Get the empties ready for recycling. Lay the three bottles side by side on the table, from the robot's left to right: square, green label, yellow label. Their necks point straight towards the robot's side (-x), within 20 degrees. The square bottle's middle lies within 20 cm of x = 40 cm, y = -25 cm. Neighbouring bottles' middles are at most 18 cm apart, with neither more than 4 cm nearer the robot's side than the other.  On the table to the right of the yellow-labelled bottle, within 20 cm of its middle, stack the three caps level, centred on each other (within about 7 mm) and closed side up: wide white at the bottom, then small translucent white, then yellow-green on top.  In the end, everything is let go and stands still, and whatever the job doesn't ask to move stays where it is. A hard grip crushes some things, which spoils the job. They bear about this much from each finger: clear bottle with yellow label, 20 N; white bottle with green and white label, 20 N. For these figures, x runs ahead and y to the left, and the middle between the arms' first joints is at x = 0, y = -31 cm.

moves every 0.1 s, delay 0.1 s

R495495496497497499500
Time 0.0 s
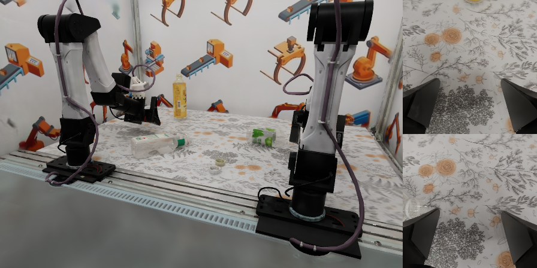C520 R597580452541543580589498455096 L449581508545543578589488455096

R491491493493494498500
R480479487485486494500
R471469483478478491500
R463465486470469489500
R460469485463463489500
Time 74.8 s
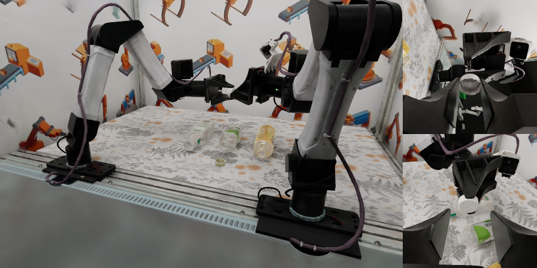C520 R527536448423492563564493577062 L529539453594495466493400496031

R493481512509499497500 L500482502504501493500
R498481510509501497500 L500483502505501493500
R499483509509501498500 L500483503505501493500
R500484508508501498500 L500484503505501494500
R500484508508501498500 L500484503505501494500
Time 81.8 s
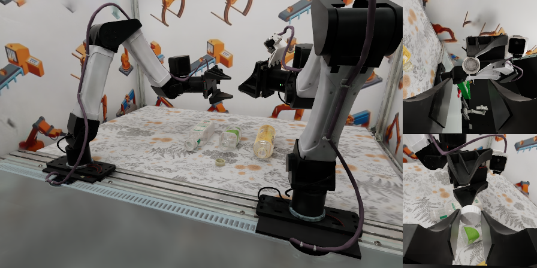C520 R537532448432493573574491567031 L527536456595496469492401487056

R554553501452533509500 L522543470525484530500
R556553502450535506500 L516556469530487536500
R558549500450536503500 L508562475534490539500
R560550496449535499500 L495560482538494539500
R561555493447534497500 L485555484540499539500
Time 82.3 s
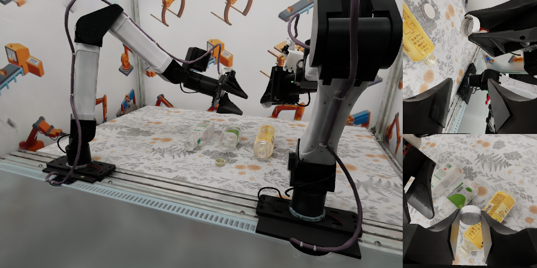C520 R557546453468535588594523525031 L537551441591537482526414457056

R560556488445531494500 L476549486540505537500
R559553485445529492500 L470544487540509537500
R555548482447525491500 L465544490540512537500
R551545479450521491500 L461546491539515538500
R537541475457515494500 L459550494536516537500
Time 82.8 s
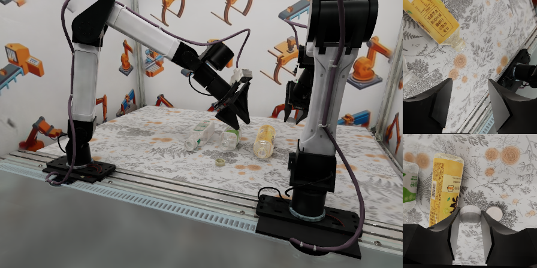C520 R580566457501583555597513479031 L534561431571571496542455421056

R526537473464511496500 L458549498533516536500
R512531473473507500500 L461545503526512532500
R504526478480504502500 L467540506520509527500
R501518483486503503500 L472536508513505522500
R500512488490503503500 L476533507509503518500
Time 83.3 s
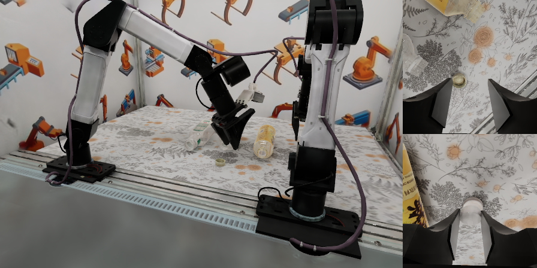C520 R586579452508596528595501470031 L525576428546588508537489408056

R500505492493502502500 L481525506507502514500
R500502493495502502500 L484519504505502511500
R500500494495502502500 L486512503505502509500
R499500494495502502500 L487509502504502508500
R500500494495502502500 L487508502504502508500
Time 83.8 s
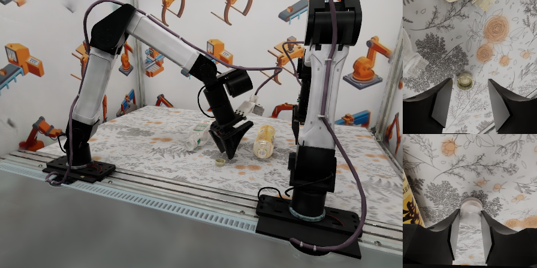C520 R586581451508596526595500469031 L524582429541591509537493407056

R499500494495502503500 L487508502504501508500
R499500494495502503500 L487507502504501508500
R499500493495502503500 L487507502504501508500
R499501493495502503500 L487507502504501508500
R499501493495502503500 L487507502504501508500
R499501493495502503500 L486508502504501508500
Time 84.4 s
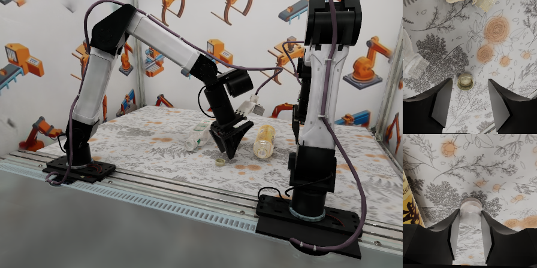C520 R586580451508596526595500469031 L524582429540591510537494407056

R498501493495502503500 L486508502503501508500
R498501493495502503500 L486508501503501508500
R498501493496502503500 L486508501503501508500
R498500494496502502500 L486508501503501508500
R498500495497502502500 L486508501503501508500
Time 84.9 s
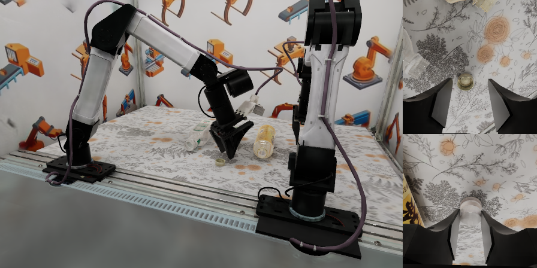C520 R586581451508597524595500469031 L524582429540591510537494407056

R498500495497502502500 L486508501503501508500
R498500495497502502500 L488507501503501507500
R498500495497501502500 L491504501503501505500
R498500495497501502500 L495501501502501502500
R499500496497501502500 L497500502
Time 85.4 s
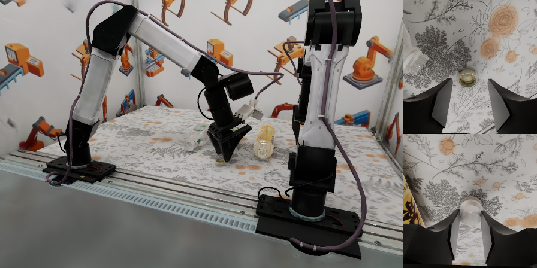C520 R586581450507597524595500469031 L521584429535593511536498407056

R499500497497501502500 L498500501
R499500497498501502500 L498500501
R499500497498501502500 L498500501
R498500496498501502500 L498500501
R498500496 L498500501
R498500496498501502500 L498500501
R498502496497501502500 L498501501
R498503496497501502500 L498503500500500501500
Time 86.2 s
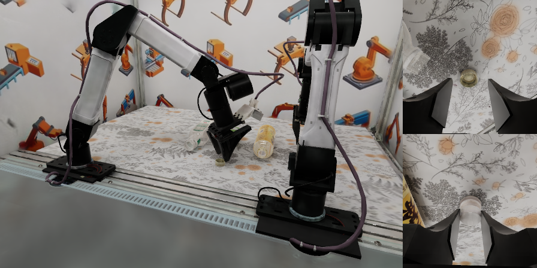C520 R586581450507597523595500468031 L521584429535593512536499407056

R498506496496501502500 L497508500500500502500
R498509496496501502500 L496512500500500503500
R498511496495501502500 L496517501500500504500
R498511496495501502500 L495520501500500505500
R499509496496501502500 L496518500500500504500
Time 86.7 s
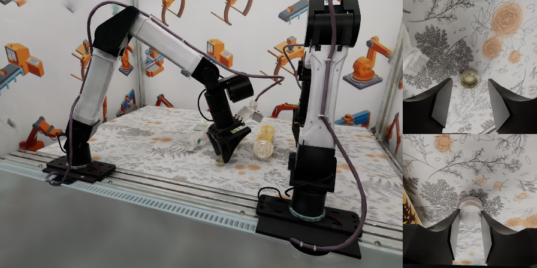C520 R586584449506598519595501468031 L520586429532594512535500406056

R499506497497500502500 L497513501500500503500
R499503498 L498509501
R499502498 L499507501
R499501498 L499506501
L499506501
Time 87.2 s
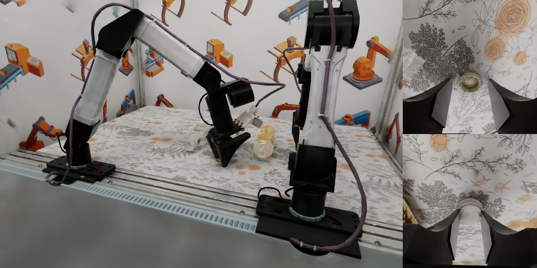C520 R586585449505598517595501467031 L520588429530595512535500406056

R499501498 L499506501
L499506500
R499501499 L499506501
L499506501
L499506501
L499506501
L499506501
R499501498 L499505501
R499501498 L499503501
R499500498 L500502500
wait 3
R499501499
R499502499
R499503499499500500500
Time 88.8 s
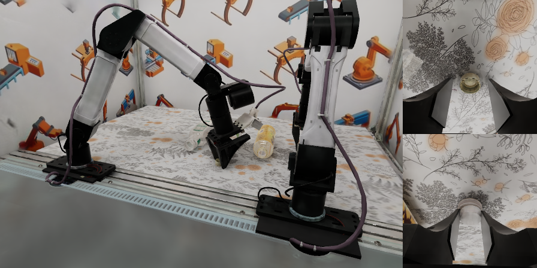C520 R586586449505599516594501467031 L519589429529595512535501406056

R500504499
R500504499498500501524 L500501501500499500495
R500502500499500500524 L500501501499499500495
R500501500500500500515 L500501501499499500490
L500501501500499500490
L500501500500500500490
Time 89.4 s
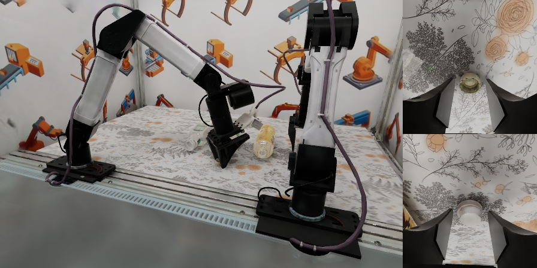C520 R586587449505599515594501467054 L519589429529595512535501406046

L500501500500500500490
L500501501500499500490
L500501501500499500490
L500501501500499500490
L500501501500499500490
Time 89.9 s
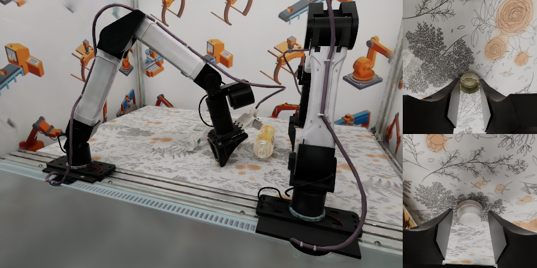C520 R586587449505599515594501467055 L519589429530595511535500406030

L500501501500499500495
L500501501500499500495
L500501501500499500495
L500501501500499500505
R500495500501500499500 L501496501500500499500
R500490501503500499500 L502492501500500497500
R501477503507500497500 L504479501500500493500
R502464505511500496500 L507466501500500490500
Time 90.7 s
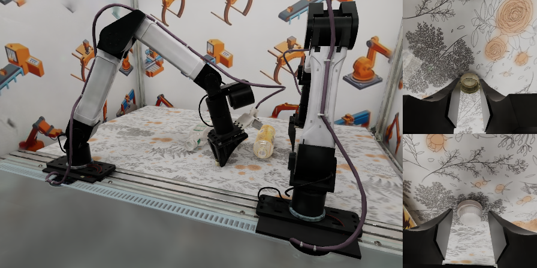C520 R586586448505599515594501467055 L519589429530595511535500406029

R501452508517500495500 L509453502497497484500
R499447509520499495500 L513440504494494478500
R487449507527495499500 L513436509485487470500
R477452508533492502500 L515439513476482465500
R463454509542485506500 L515444514467480462500
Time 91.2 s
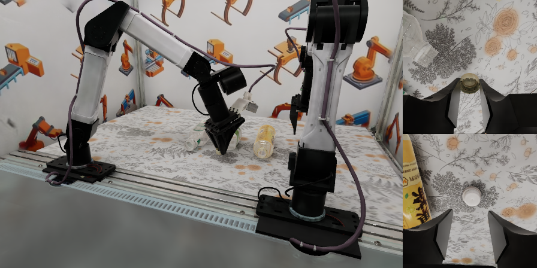C520 R583569447508592539595505469055 L519577433546588510544487411029

R455452515549480508500 L519443512462481458500
R449449519554474508500 L523437509459485454500
R447443522557470507500 L525429509458488450500
R446438523558467504500 L526419511458494447500
R444433521559464502500 L525411513459499445500
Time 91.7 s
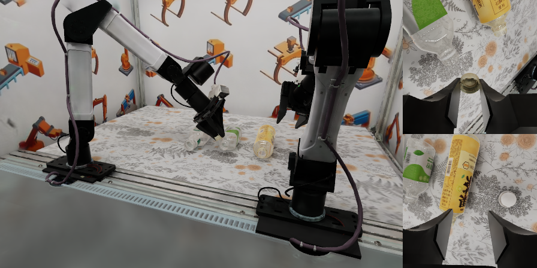C520 R565558444483559579596527501055 L520570443577563495552433447029

R443429518559461499500 L522401516461508445500
R440426514558459496500 L518397517464516446500
R438424508558458492500 L513409511472521454500
R435422503558458489500 L508417503479524461500
R439434501550462489500 L505425494491522469500
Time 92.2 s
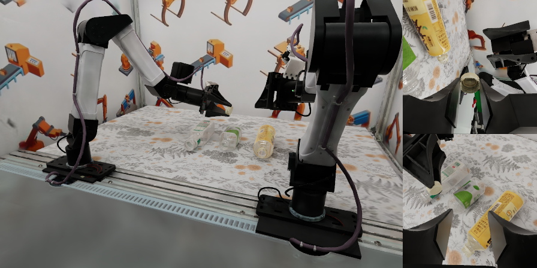C520 R545543448445509583584512554055 L528551455597511479509401491029

R443443500543467489500 L502436489499517476500
R452459503531477492500 L495454489503512484500
R460471508521485495500 L495468491504509489500
R473476512514492497500 L496477493504507492500
R483479514511496498500 L497480495504506493500
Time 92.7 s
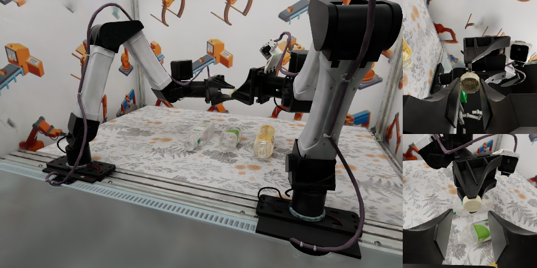C520 R529537448424494564565493576055 L529539454595494469493400495029

R493480511510499498500 L497482496504505494500
R497481509510501498500 L497482496504504494500
R498480507510501498500 L498482496505504494500
R498480507509501499500 L498483497505504494500
R498480507509501499500 L498483497505504494500
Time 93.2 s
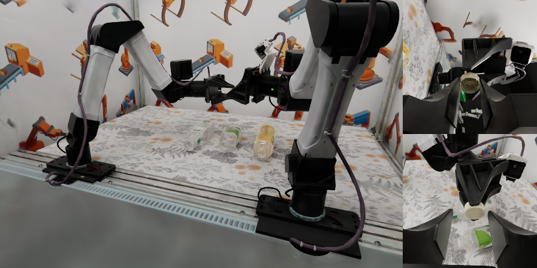C520 R526536449422493562563491578055 L529539453595494468492400496029

R498480506509500499500 L498483497505504494500
R497480506509500499500 L498483497505504494500
R497480506509500499500 L498483497505504494500
R497480506509500499500 L498483497505504494500
R497480506509500499500 L498485497504504495500
R497480506509500499500 L498489498503503497500
R499483505508501499500 L498494498
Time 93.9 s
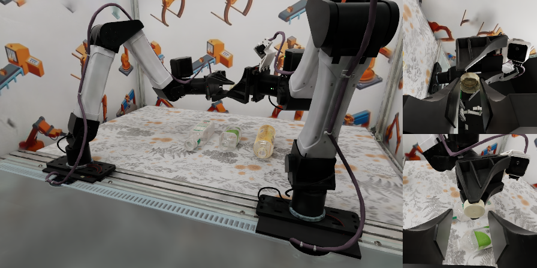C520 R526534450422492562562489577055 L529535453593491465488401493029

R500490504506501499500 L498496499
R500495502503501500500 L498496500
R500497501 L499496500
R500498501 L499496500
L499496501
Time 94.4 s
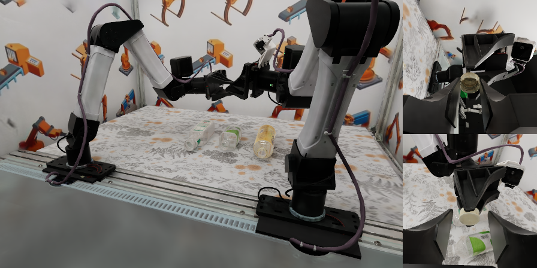C520 R526532451422489562563485576055 L529535452593491464487401493029

L499496501
L499496501
L499496501
L499496501
L499496501
L499497501
L499497501
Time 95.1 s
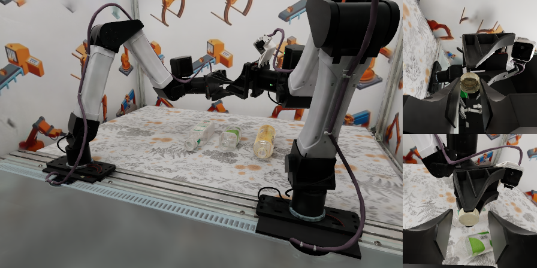C520 R526532451422489562563485576055 L529535453593491464487401492029

L499497500
L499497499
L499497499
L499497499
R500500500 L499497499
R501501499 L499497499
R501502498 L499497499
R501502497 L499497499
R501503497 L499497500
R501504497499500500495 L499497499
R501504497499500500495 L500498500
R501504497499500500490
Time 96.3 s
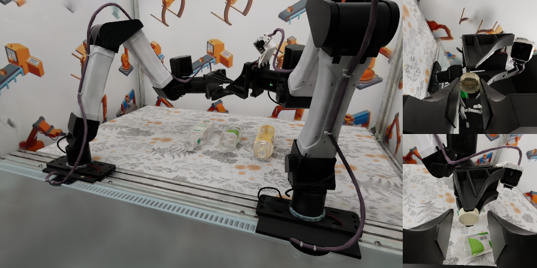C520 R526531451422488562563484576050 L529535453593491464487401492029

R501504497499500500490
R501504497499500500490
R501505497499500500490
R501505497499500500490
R501505497499500500490
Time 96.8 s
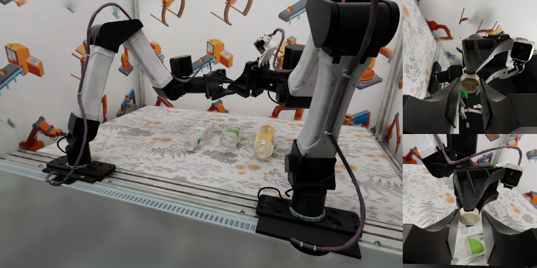C520 R525531451422488562563484576033 L529535453593491464487401492029

R502505498498500500490
R502505498498500500490
R502505498498500500495
R501505498498500500495
R501505498498500500495 L499500499500500500525
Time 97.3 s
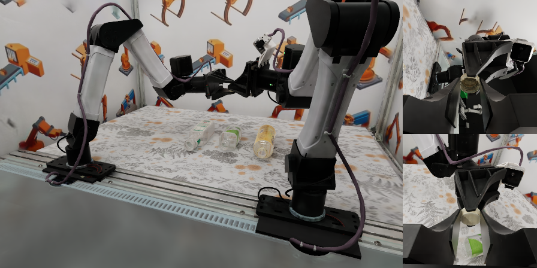C520 R525531451422488561562484576029 L529534453593491464487401492029

R501505498498500500505 L499500499500500500525
R501505498 L499501499500500500516
R501505498
R500505498 L500503499
R500505498 L500503500
R503505495 L497503503
R507505492 L493503506
R518508489493504501500 L482505513501496501500
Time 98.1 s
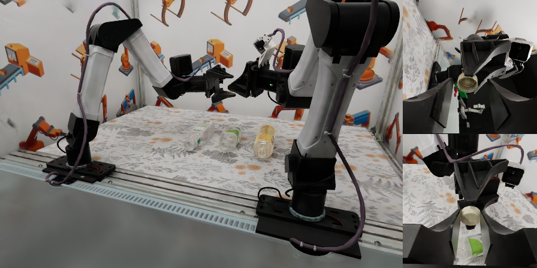C520 R526532451422488562563484576029 L528534453593490464486401492054

R527509486490508503500 L472507520503493501500
R537517487479515505500 L458513523510483504536
R543529491469521508500 L451519524516476506536
R547541495459527509500 L445526523523469512519
R552549499453533510500 L446531527529464517500
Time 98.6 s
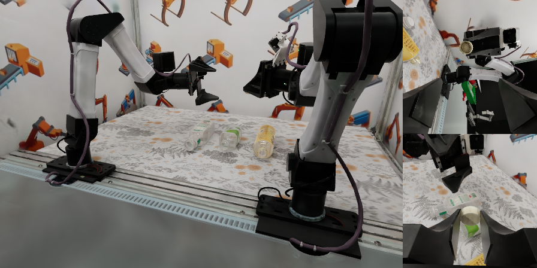C520 R539533448435496576576495565029 L513533460598495479491403479089

R556550502450535507500 L447539530532463526500
R559548500449536503500 L446547532532464534500
R560550496448535499500 L445555532530469543500
R560555492446534497500 L441563531527472550500
R560556487444532494500 L439564529525477556500
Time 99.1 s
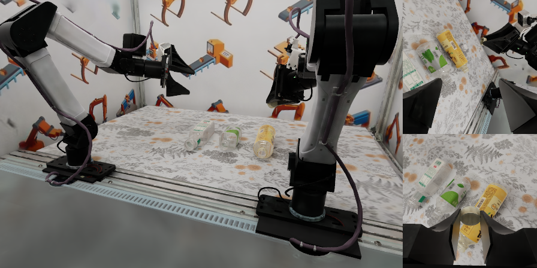C520 R562548454475545585596525515029 L490537468594522527534427441090

R560552483444530492500 L437555529525482558500
R556547480447526490500 L438545526524488557500
R552544477449522490500 L440540523521492556500
R538541474457516493500 L451533516515496546500
R527538473464512496500 L462525512511498537500
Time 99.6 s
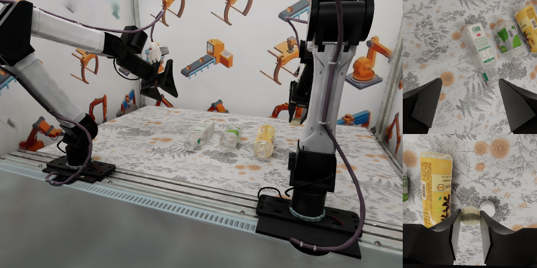C520 R583566456504588547596509474029 L471549477562559551573480435090

R513532473473507499500 L475519509506498525500
R506527478479505501500 L486515507503499516500
R502519483486504502500 L493511506501499510500
R501513488489503503500 L497508505500499507500
R500506491493503502500 L499507505500498505500
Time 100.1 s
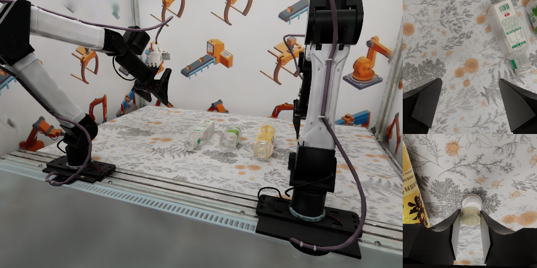C520 R586576451508596527595501470029 L465552477551567555575496434090

R500504492494503502500 L500506505500498504500
R500501492495503502500 L501506505500499504500
R500501492495502502500 L501506504500499503500
R500501492495502502500 L501506504500499503500
R500501492495502502500 L502506504500499503500
R500501492495502502500 L502506504500499503500
R500501492495502502500 L502506504500499503500
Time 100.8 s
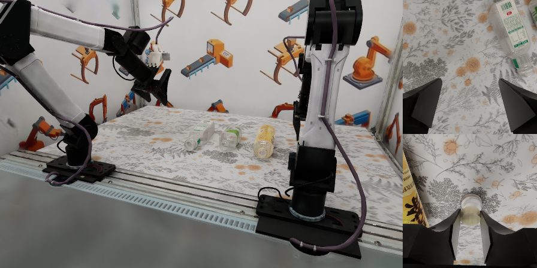C520 R586577451507596525595501469029 L464552478550567555576497435090

R500501493496502502500 L501506504500499503500
R499502495497502501500 L501506504500499503500
R499501497 L501505504500499503500
R499501498 L502505504
L502505504
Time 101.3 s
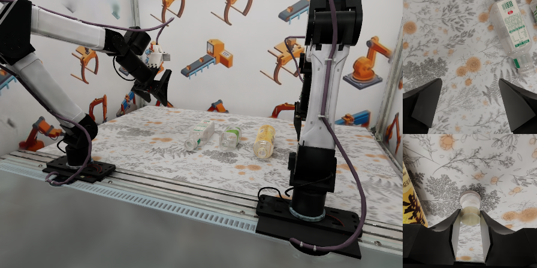C520 R586577450507597523595501468029 L464553478549568555576498435090

L502504504
L501503504
L501503504
L502503504
L502503504
L501503504
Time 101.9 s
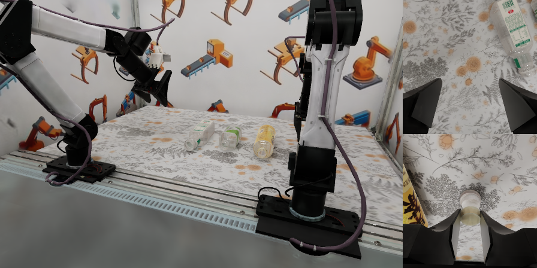C520 R586578449507597522594501467029 L464553478549568555576498435090

L501503504
L502503504
L502503504
L502503504
L502503504
L501503504
L501501503
L501499503
L502498503
L502499502
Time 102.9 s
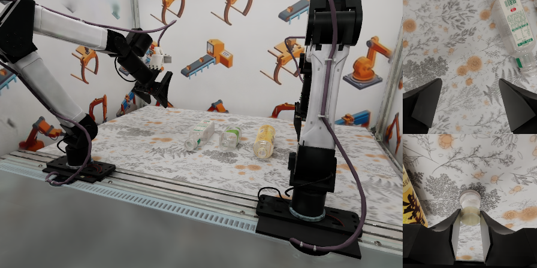C520 R586578449507597521594501467029 L464554478547569555576499435090

R500501500499500501500 L502499502
R500503500 L501499502
R499506500498500501500 L501499503
R499507500498500501500 L501499503
R499509500497500501500 L501499502
R500509500497500501500 L501499502
R500507501 L501499503
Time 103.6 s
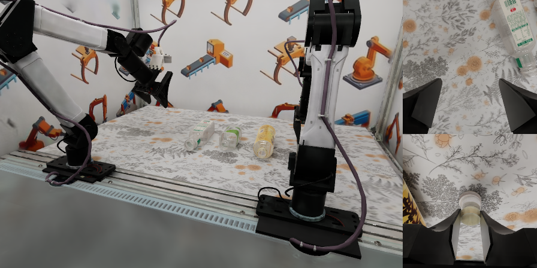C520 R586581449505598518594501467029 L464554478547569555576499435090

R500504501 L501499503
L501499502
L501499502
L501499503
L501499503
L501499502
L501499502
L501499503
L501499503
L501499502
L501499502
L501499503
L501499502
L501499502
L501499503
L501499503
L501499503
L501499502
L501499502
L501499502
L501499503
L501499502
L501499502
L501498502
L501498502
L501498502
R500501500499500501500 L501498502
L501499502
R500502499 L501499502
R499502499 L501499502
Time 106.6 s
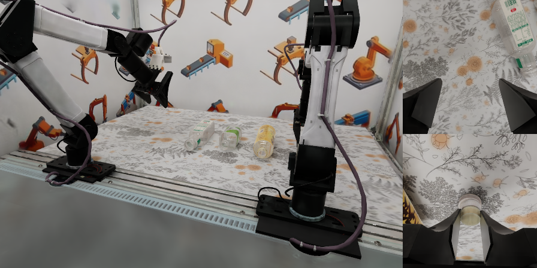C520 R586583449505599516594501467029 L464554478547569555576500435090

R499502499 L501499502
R499503498 L501499502
R499503498498499501524 L501499502
R499503498499499501524 L501499502
R499502498499499501515 L501499502
L501498502
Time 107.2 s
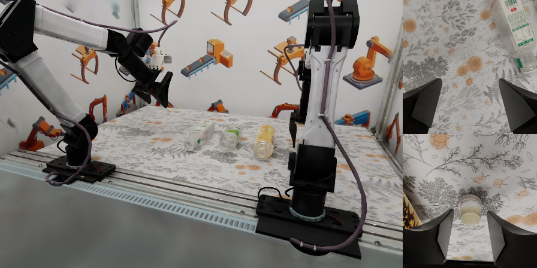C520 R586583449505599515594501467052 L464554478547570555576500435090

L501498502
L501498501
L501499501
hold
R499496500501499500500 L501499501
R500491501502500499500 L501499501
R501479503506500498500 L501499501
R502466505511500496500 L501499501
R501452506516499494500
R500442505520499493500
R492445493524498492538
R484452482528496491538
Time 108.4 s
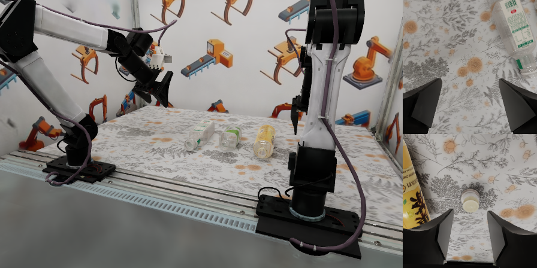C520 R587568450511594533594501467070 L465554479547569555576500435090

R476460472532495489520
R472460474537493488500
R477466486533493489500
R484471496527495492500
R493481506518497495500
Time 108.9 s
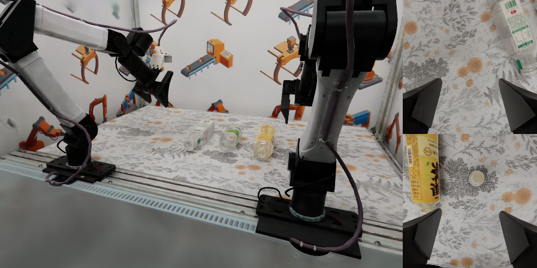C520 R578556436517577561596501472090 L465554479547569555576500435090

R497491508511498497500
R499494508507498498500
R499494507507498498500
R498495506506498498500
R498495506506499498500
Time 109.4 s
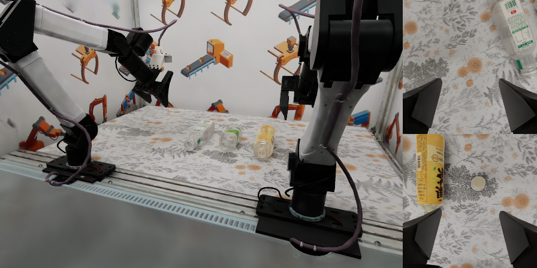C520 R577554436518572567596501473090 L465554479547569555576500435090

R498495506506499498500
R498495506506499498500
R498495506506498499500
R499495505506498499500
R499495505506499499500
R499495505506499498500
R498495505506499498500
R499494505505499498500
R499494505506499499500
R499494506506499499500
R499494505506499499500
R499494505506499498500
R499494505506499498500
R499494505506499498500
R499494505506499498500
R499494505506499499500
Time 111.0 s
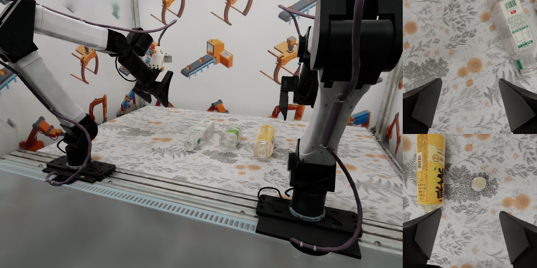C520 R577554436518571568596501473090 L465554479547569555576500435090

R499494505505499499500
R499494505504499499500
R499495504504499499500
R499495504504499499500
R499495504504499499500
R499495504504499499500
R499495504504499499500
R499495504504499499500
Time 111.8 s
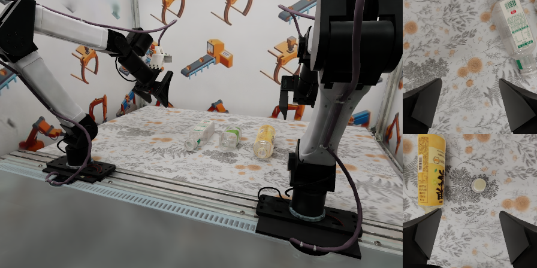C520 R577554437519570569596501473090 L465554479547569555576500435090

R499497503
R499499502
hold
hold
hold
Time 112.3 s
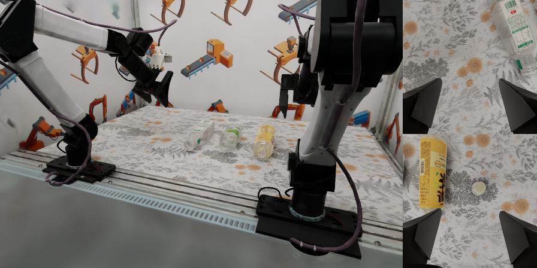C520 R577553437519568571596501474090 L465554479547569555576500435090

hold
hold
hold
hold
hold
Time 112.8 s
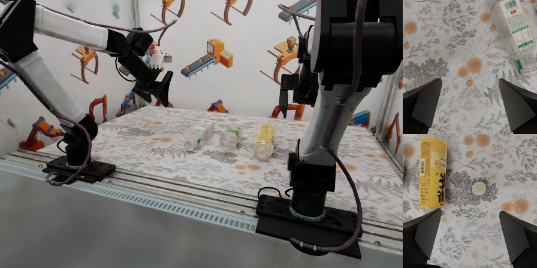C520 R577553438519568571596501474090 L465554479547569555576500435090

done
